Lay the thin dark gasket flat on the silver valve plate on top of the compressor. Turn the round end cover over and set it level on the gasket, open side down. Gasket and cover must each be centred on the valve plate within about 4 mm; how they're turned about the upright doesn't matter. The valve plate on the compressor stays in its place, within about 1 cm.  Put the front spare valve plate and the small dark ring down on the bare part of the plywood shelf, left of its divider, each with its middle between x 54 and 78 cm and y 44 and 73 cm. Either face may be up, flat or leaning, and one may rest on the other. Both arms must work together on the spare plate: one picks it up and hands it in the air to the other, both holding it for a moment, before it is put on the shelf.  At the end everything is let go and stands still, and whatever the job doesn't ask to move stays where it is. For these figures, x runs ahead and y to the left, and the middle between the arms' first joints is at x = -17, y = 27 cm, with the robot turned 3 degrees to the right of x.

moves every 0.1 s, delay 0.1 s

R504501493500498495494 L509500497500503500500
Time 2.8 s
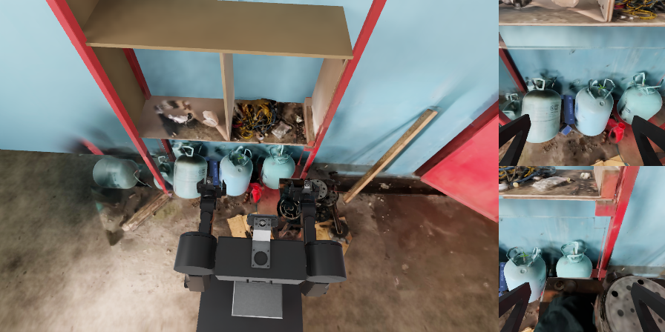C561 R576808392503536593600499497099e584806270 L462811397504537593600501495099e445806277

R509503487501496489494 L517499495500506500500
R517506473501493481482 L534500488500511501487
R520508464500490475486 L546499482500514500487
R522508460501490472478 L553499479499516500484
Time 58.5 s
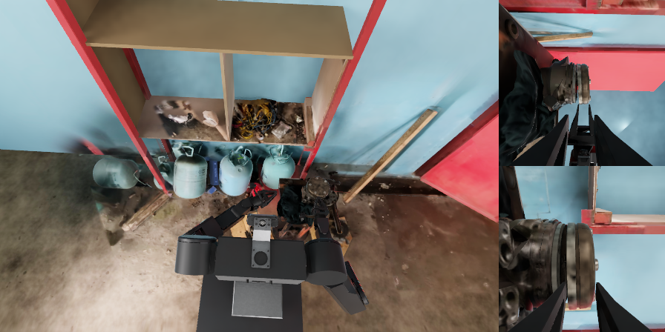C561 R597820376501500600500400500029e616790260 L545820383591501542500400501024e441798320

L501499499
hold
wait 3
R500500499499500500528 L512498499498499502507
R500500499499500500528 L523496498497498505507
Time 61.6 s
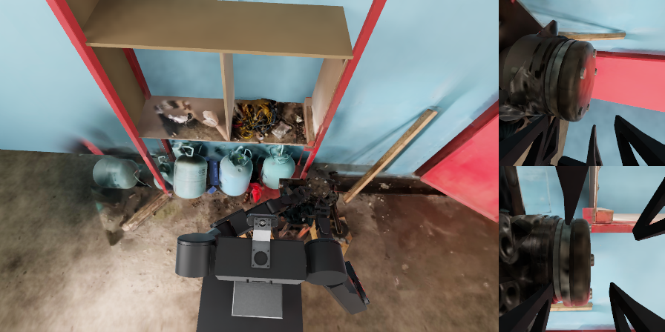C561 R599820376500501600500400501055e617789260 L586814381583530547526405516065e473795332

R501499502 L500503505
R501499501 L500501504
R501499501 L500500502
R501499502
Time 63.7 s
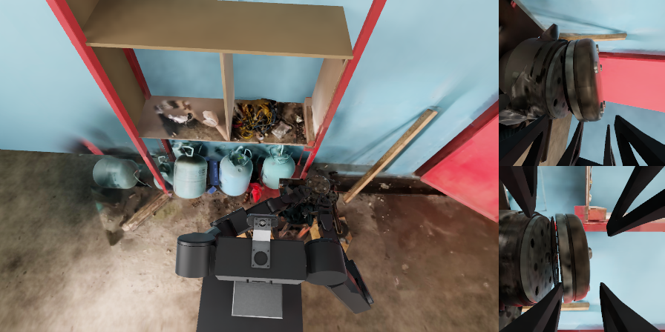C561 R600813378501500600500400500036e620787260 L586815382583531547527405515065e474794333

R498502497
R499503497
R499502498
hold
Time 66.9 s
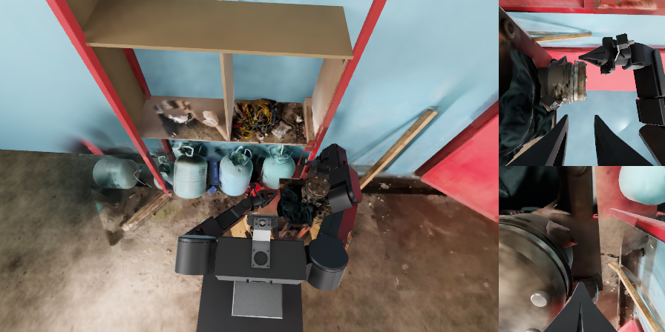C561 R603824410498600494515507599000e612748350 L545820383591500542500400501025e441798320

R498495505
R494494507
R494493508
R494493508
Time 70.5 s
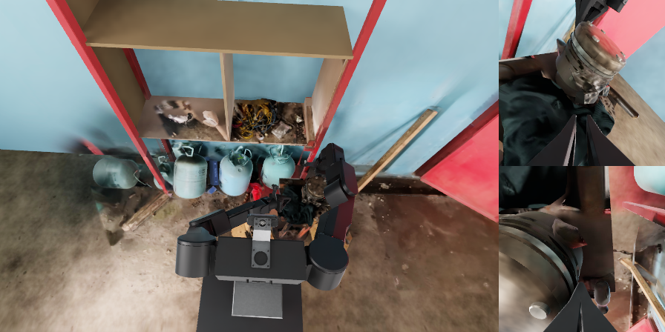C561 R603826408499599485520515597000e606743355 L565826377589527537546448428010e451793334

R500502497 L538483490525509514490
R501502497 L539484489525508515490
R501502497e500497501 L546487489520508511500
R501502498e499495502 L551489490515507508500
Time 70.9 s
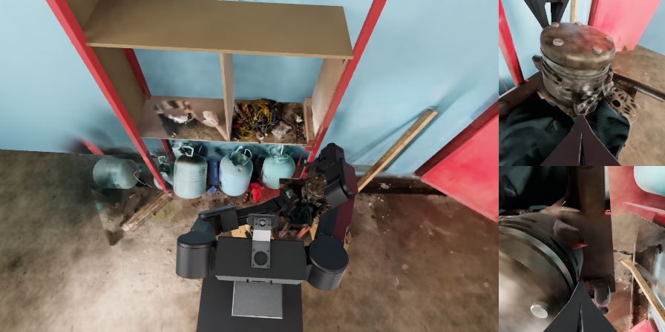C561 R599826408493599485520516597000e606743355 L579823373586533539544490411000e464788341

R512502496498499495500 L546497498509503505500
R506499499 L539501502503501501500e541494500
R502498501 L524503507
R499498501 L514500508
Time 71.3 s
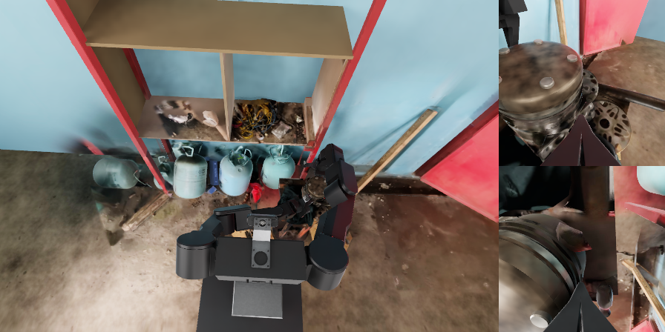C561 R602827407498599484520516597000e605743356 L593823371585535539542499409000e478786342

R502499501 L507499510
L506496512
R503499500 L506492510
L505489508
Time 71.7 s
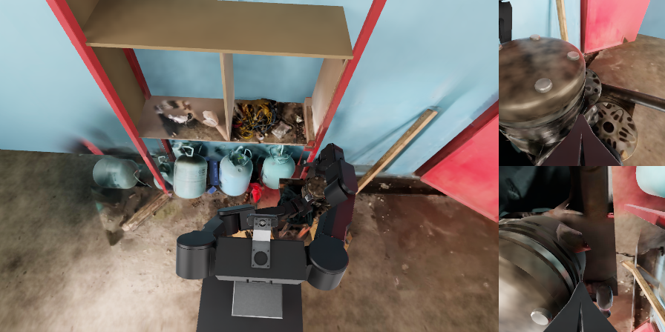C561 R603826407499599483520516597000e605742356 L595826374584536540543500410000e481786342

R496501500 L505490504
L505490504
L505490504
L505490504
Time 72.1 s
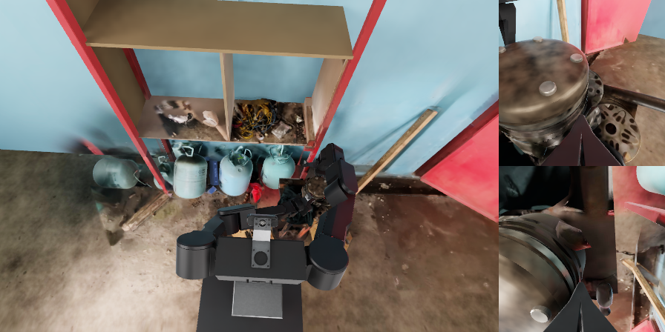C561 R602826407498599484520516597000e605742356 L595825374585536540543500410000e482785342

L504492503
L503496501
hold
hold
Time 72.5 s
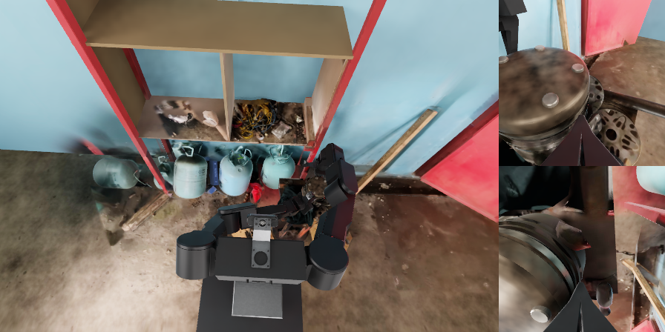C561 R602826407498599484520516597000e605742356 L596823375585534540543500410000e481785343

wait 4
L493498493
L487497487499500500500
L472494484494499492500
L456499489488496487500
L446507495480494485500
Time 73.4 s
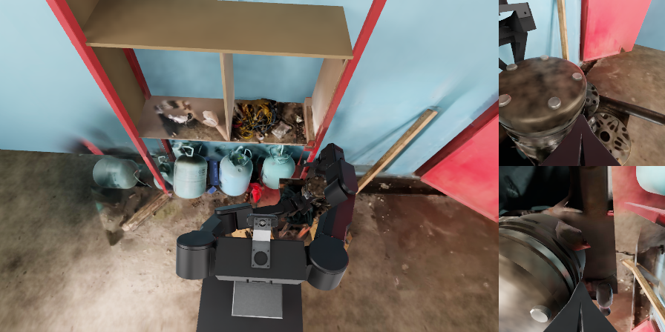C561 R602826407498599484520516597000e605742356 L589819373587529540545489411000e474787341

L449503499477494482500
L457498502477494481514
L461501502477495483508
L463506503476495484508
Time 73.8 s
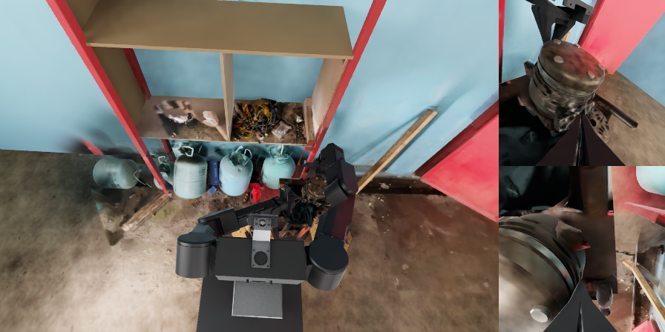C561 R602826407498599484520516597000e605742356 L573818375591519537541447426009e458793334

L463508504476495484500
L463510505476495486506e479513472
L464513504475496486505e481512471
L462515505474495485508
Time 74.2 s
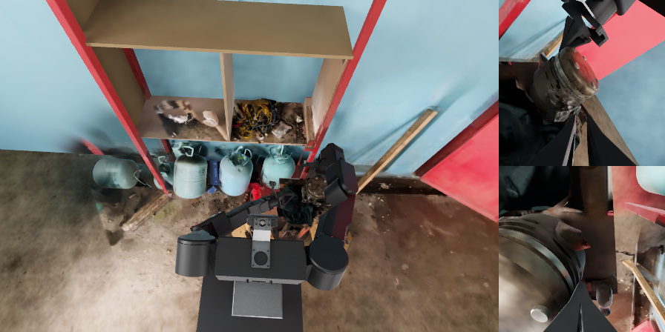C561 R602826407498599484520516597000e605742356 L563814378593506537524415453013e450797327

L461519506475495488506
L461518506475495488507
L464516504475496487505
L471515501482497491505
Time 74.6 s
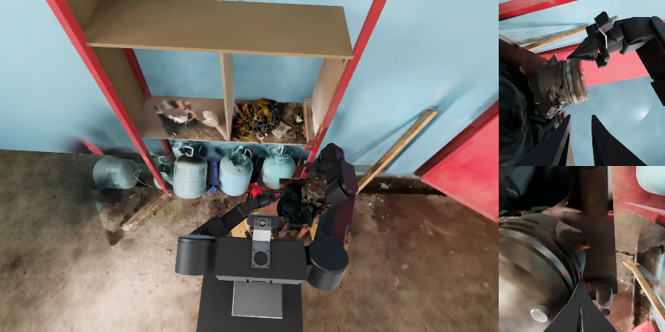C561 R602826407498599484520516597000e605742356 L552815382592500540507401484021e447799320

L476515499488498495500
L484514496492499498500
L489514495497499502500e496503488
L492513493498500503500
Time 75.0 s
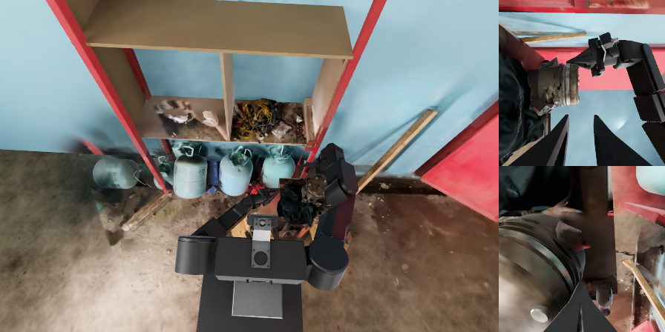C561 R602826407498599484520516597000e605742356 L547816385591497542497400499024e445800317

L494511493
L497509492
L497508492
L497507493
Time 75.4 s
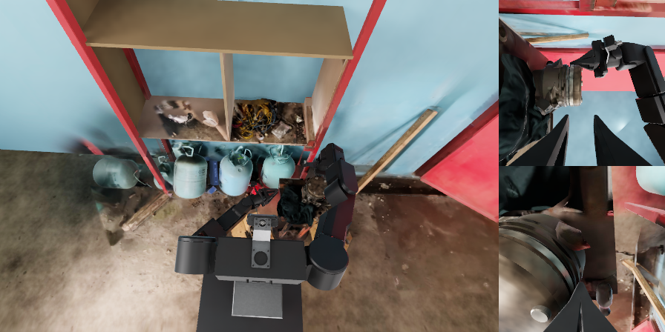C561 R602826407498599484520516597000e605742356 L546818384591499542499400500024e444801316

L497505496
L497503499
hold
hold
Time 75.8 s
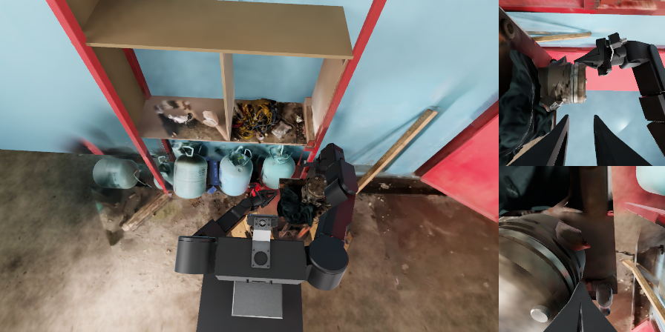C561 R602826407498599484520516597000e606742356 L545820383591500542500400501024e444801315

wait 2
R500500499
R500500498
R500501496
R499504494
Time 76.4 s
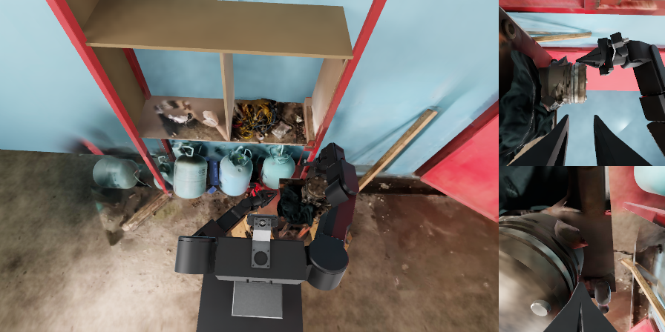C561 R602825408498599485521515597000e607742355 L545820383591500542500400501024e444801315

R499505494
R499503496
R499503497
R500503497
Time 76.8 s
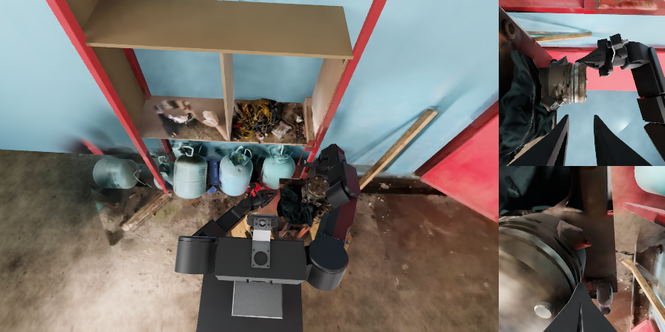C561 R602826407498599485521515597000e608744354 L545820383591500542500400501024e444801315

R500503497
R500502498
R500502498
R500502498
R500502499
R499501499
R501501499
hold
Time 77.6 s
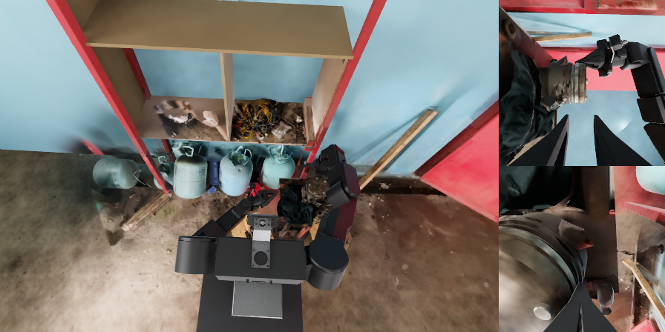C561 R603826407499599484520516597000e608744354 L545820383591500542500400501024e444801315

hold
hold
hold
R500500499
hold
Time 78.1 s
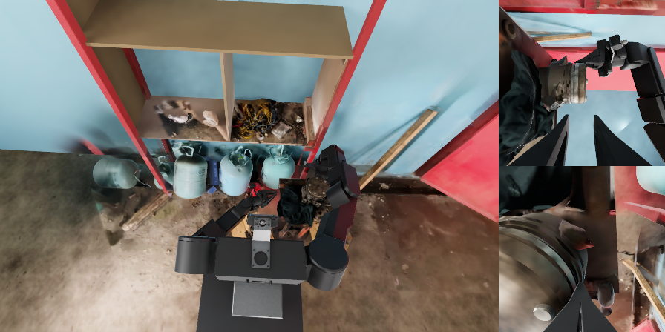C561 R602826406499599484520516597000e608744353 L545820383591500542500400501024e444801315

R499501498
R500500498
hold
R502498500
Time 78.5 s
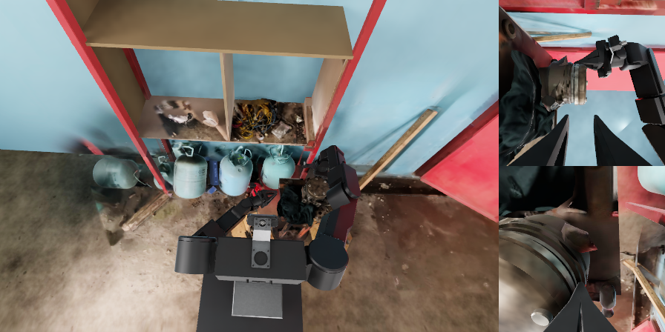C561 R602827406498599484520516597000e609745353 L545820383591500542500400501024e444801315

R502498500
R502498500
R502498500
hold
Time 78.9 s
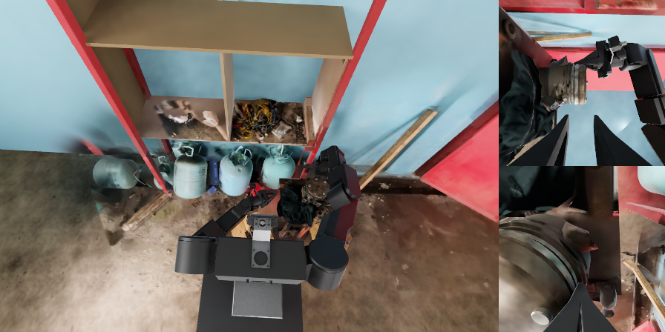C561 R602827406498599484520516597000e609745352 L545820383591500542500400501024e444801315

hold
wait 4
R501497506503499500500
R502494512506497499500
R506480512509495496500
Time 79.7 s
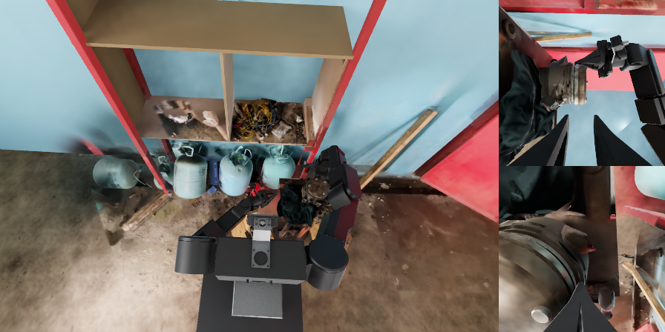C561 R602826407496599488519513597000e613746350 L545820383591500542500400501024e444801315

R506468510511494496500
R506468501520492500500
R505474490527490500500e558506443
R506481479529488499500e557503435
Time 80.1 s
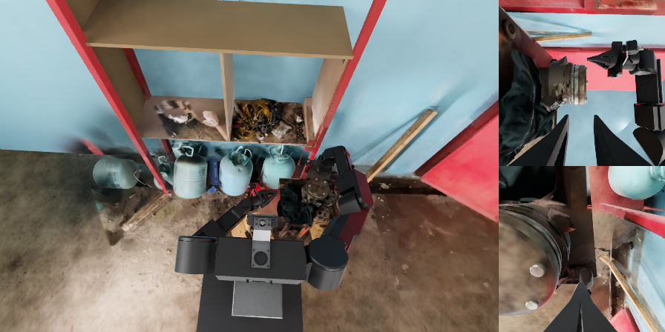C561 R606815409499599513514487598000e626747337 L545820383591500542500400501024e444801315

R504481475530485496500
R495486471529486498500
R492487471528488499500
R492489466528491499500
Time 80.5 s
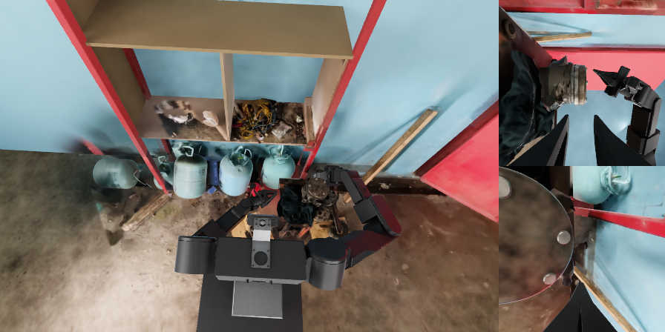C561 R610810401499584554500446584000e643747311 L545820383591500542500400501024e444801315

R492493460528493500500
R485503449526495500500
R481509444525498501500
R477515443524499503500
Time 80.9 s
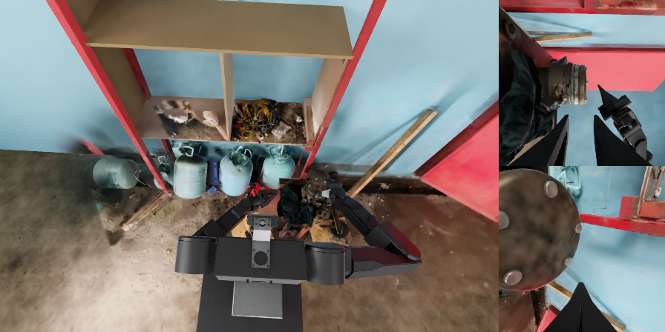C561 R607807385497551586496414551000e649747290 L545820383591500542500400501024e444801315

R480518446523501503500
R484534464514502502500
R483550480505503503500e477551485
R492542494502504500500e480542492
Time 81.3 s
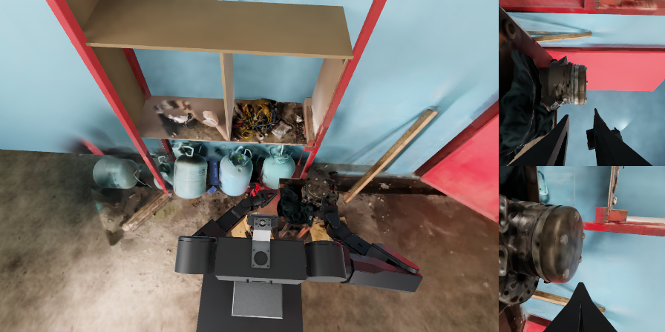C561 R600814371497526597499403526000e647755280 L545820383591500542500400501024e444801315

R499530499500504500500
R503511508
R502509510
R498504512
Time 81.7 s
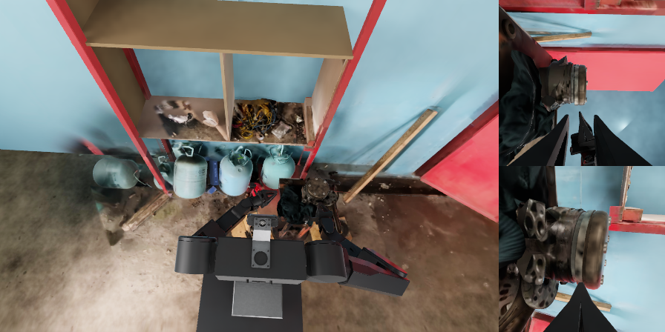C561 R600823370500527596500404528000e642764278 L545820383591500542500400501024e444801315

R498501515
R499500512
R499500508
R499500506
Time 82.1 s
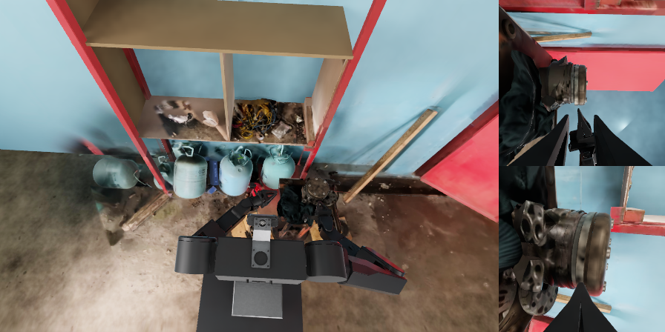C561 R600823372500527596499404527000e642765279 L545820383591500542500400501024e444801315

R498500506
R498500506
R498500506
R499500504
hold
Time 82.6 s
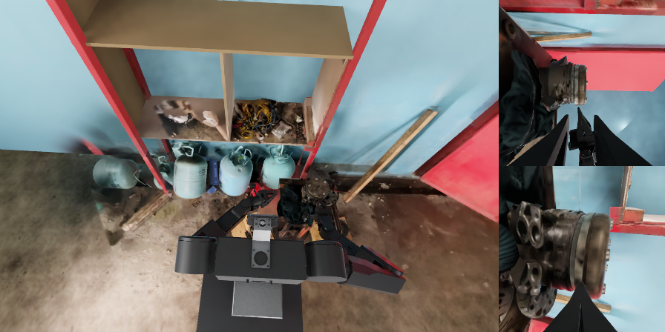C561 R600823373501526596500404526000e641766280 L545820383591500542500400501024e444801315

hold
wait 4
R499500501
R499500502
R500500503
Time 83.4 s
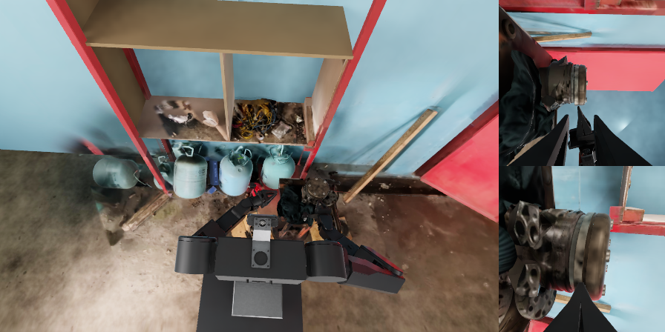C561 R599823374501526597500403526000e641766280 L545820383591500542500400501024e444801315

R501500503
hold
hold
hold
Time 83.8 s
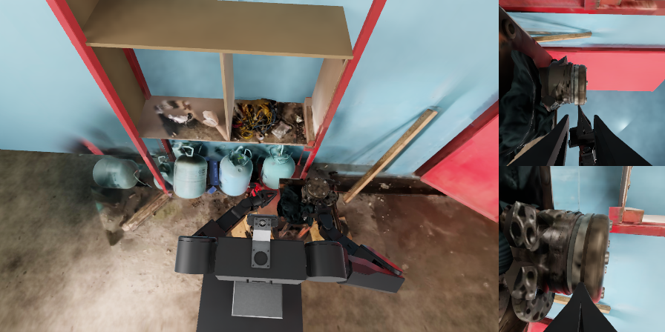C561 R600823375501526597500403526000e641766281 L545820383591500542500400501024e444801315

hold
R500501501
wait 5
R500501491 L489498502
R500502481 L478497505
R502505464499499500522 L456495511
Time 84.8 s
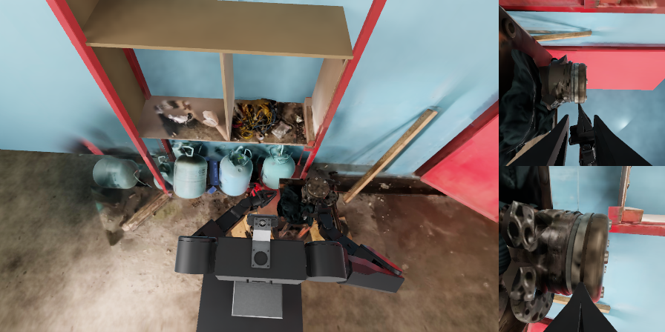C561 R600822375501525597500403525000e641766280 L543820383591500541500400500024e441800315

R502509450498499500522 L443493516
R508523450497499499533 L436492517
R509536454497498500519 L437491517e469490488
R515553463496500498510 L441490515e475492486
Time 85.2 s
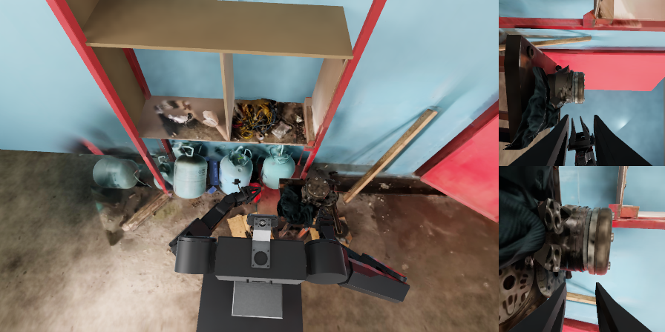C561 R602827359500522598502402522036e640767273 L518818388592501540502400500024e427795313

R514564468495501498500 L441490516500497498500
R510553477497501499500 L453493513
R511540480496501498500 L464497512
R509522486497500498500 L484499507e501502495
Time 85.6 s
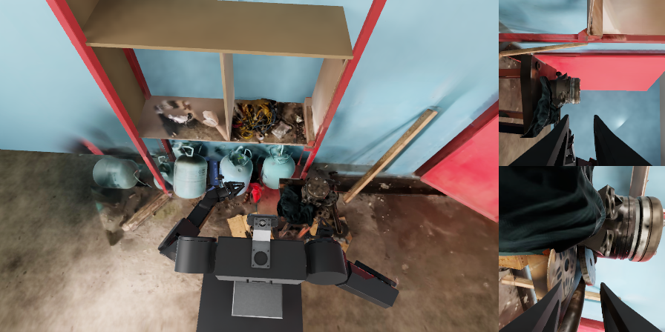C561 R605845352500524597501403524037e635774270 L500814392591500541500400500024e419792309

R504510490 L493501506e506505496
R499505492 L498502505
R498503493 L506503500
R498503493 L506503500
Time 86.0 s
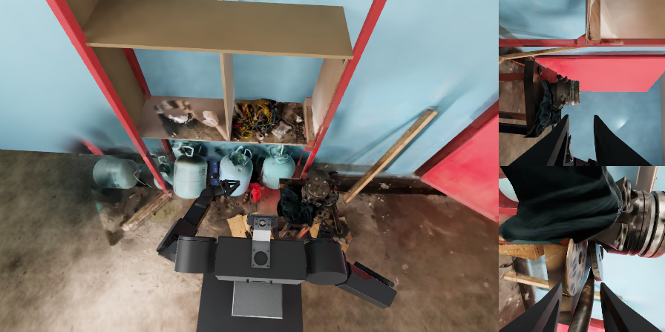C561 R607846351501525597500403525037e634775270 L496813394591500542501400499024e418792308

R497503493 L505504500
R498503493 L503503501
R499502495 L501503501
R499501498
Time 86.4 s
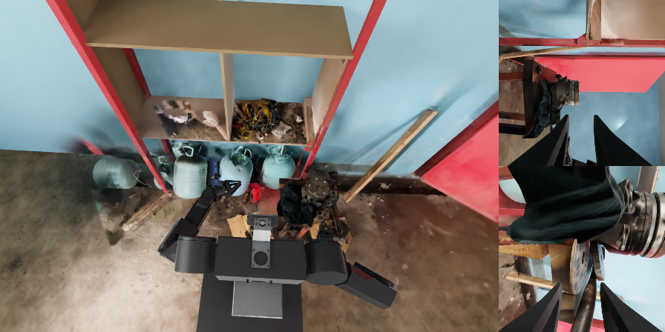C561 R606847350500526597500403526037e634775270 L498814394591500542500400500024e419793308

hold
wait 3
R501503502505500500500
R501506504511500500500
R504514510513502499500
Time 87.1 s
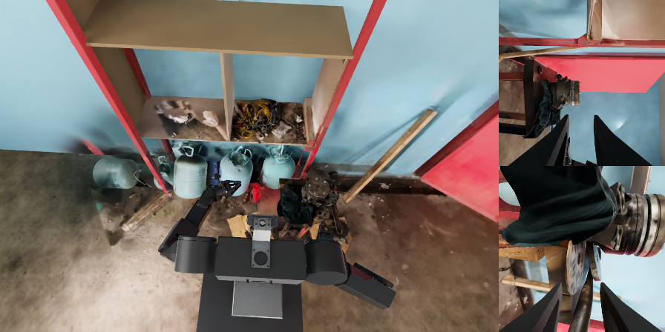C561 R604848349498518598501402518037e631778270 L498815394591500542500400500024e419793308

R508513517515503498500
R512505526513503497500
R513504525508503497500
R512499517504503498500
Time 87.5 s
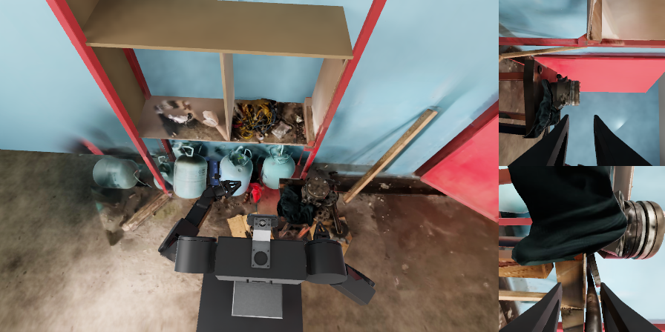C561 R604852353498502600501400502037e621788273 L498815394591500542500400500024e419793308

R509499512502503498500
R505496508502501499463
R505495509502501500463
R504494509502501500478
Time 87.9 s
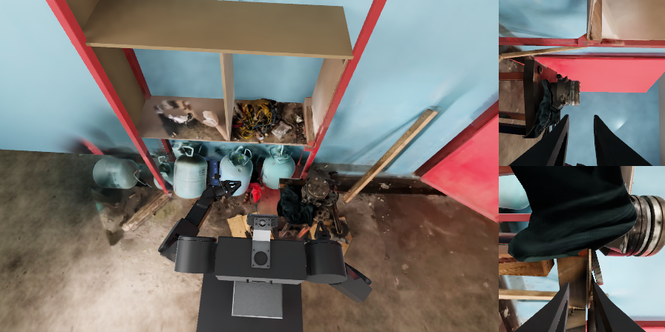C561 R605851354499500600501400500004e620789274 L498815394591500542500400500024e419793308

R504499508
R504500507
R503500507
R504500507
R504499507
R504500507
R504500507
R504500507
R504500507
R504500507
R504500507
R504500507
R503499507500502499514
R503499506500502499513
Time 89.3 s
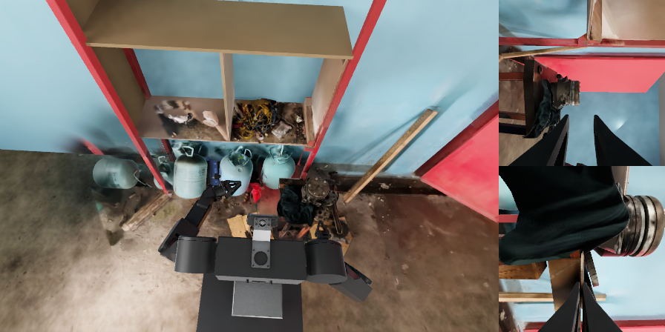C561 R606851355499500600501400500004e620789274 L498815394591500542500400500024e419793308

R501498506500500500510
R501495506
R501495505
R503495505
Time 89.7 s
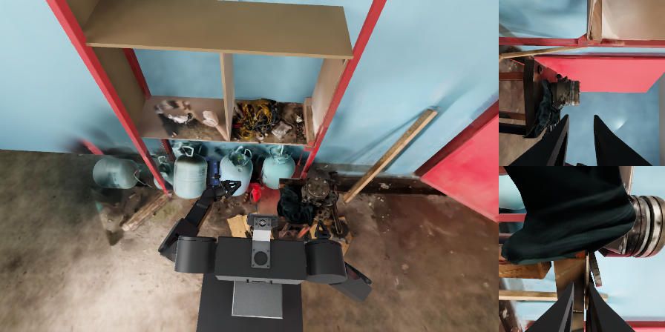C561 R605852355499502600500400502014e620789275 L498815394591500542500400500024e419793308

R503495505
R502496505
R502496505
R502497503
R501498501
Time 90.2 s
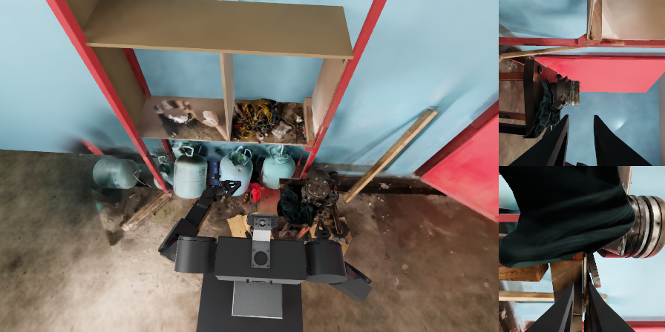C561 R605852356499501600500400501014e620789275 L498815394591500542500400500024e419793308

hold
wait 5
R500500500500500500486
R500499500500500500486
hold
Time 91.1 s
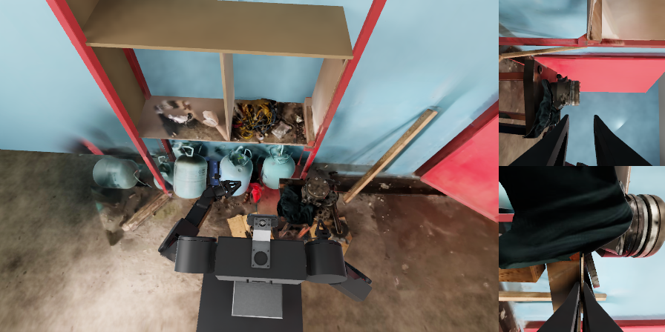C561 R606851356500500600501400500003e620789275 L498815394591500542500400500024e419793308

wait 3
R500496489
R500491478
R497483467
R496479461
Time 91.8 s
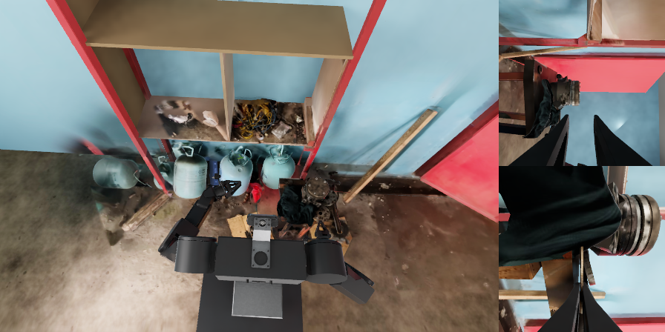C561 R605848350501501600500400501003e623786271 L498815394591500542500400500024e419793308

R480468474500496501498
R466458487501494501498
R452451501503492503498
R446455506502491503498
